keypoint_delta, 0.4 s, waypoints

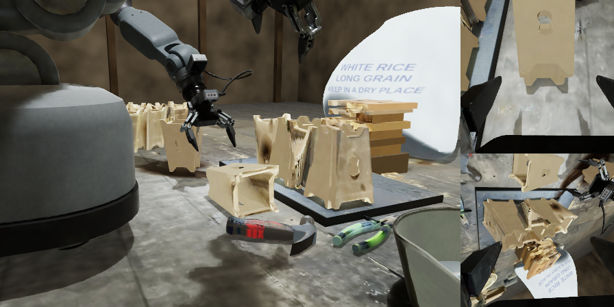R 80 -41 651, 8 69 72, -65 -51 56, 99. L -32 184 927, 34 73 -60, -88 2 -48, 101. Camera 298, 0 21 98, 100 0 0

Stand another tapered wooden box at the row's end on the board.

R500500500503503497497498502 L499529501499486487506490493
